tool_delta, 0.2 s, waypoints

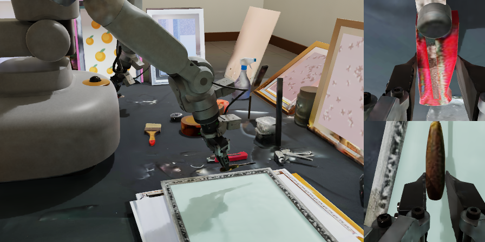R 123 494 867, 32 93 16, 45 0 -89, 15. L -345 539 1672, -40 88 23, -51 0 -86, 30. Camera 600, 0 38 93, 100 0 0

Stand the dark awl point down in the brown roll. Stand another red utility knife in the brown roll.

R500500500500500500485 L530506461500516501470
